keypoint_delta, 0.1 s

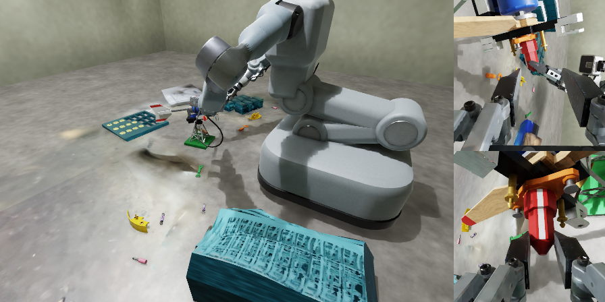R -22 508 1290, -62 65 -44, 17 66 73, 22. L -64 448 1162, 1 35 94, 9 -93 35, 38. Camera 770, 0 54 84, 100 -1 0

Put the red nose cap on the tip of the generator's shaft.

R503511513496493501489469465 L500500500500496502500504499
